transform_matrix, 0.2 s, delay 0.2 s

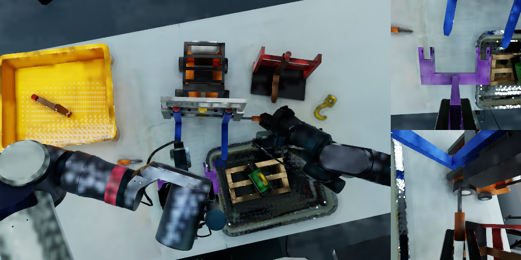R 348 -211 90, 66 48 -58, 71 -16 68, 13. L 195 39 191, 13 -3 -99, -2 -100 2, 12. Camera 172 24 992, 20 -4 -98, -19 -98 0
right matrix: -0.231 0.713 0.662 0.348 0.863 -0.163 0.477 -0.211 0.449 0.681 -0.578 0.090; gripper: 0.013
left matrix: 0.991 -0.022 0.134 0.195 -0.019 -0.999 -0.027 0.039 0.135 0.024 -0.991 0.191; gripper: 0.012

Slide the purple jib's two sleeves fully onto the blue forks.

right matrix: -0.230 0.713 0.662 0.348 0.863 -0.165 0.477 -0.211 0.449 0.681 -0.578 0.090; gripper: 0.000
left matrix: 0.955 -0.225 0.192 0.185 -0.220 -0.974 -0.050 0.008 0.198 0.006 -0.980 0.201; gripper: 0.000
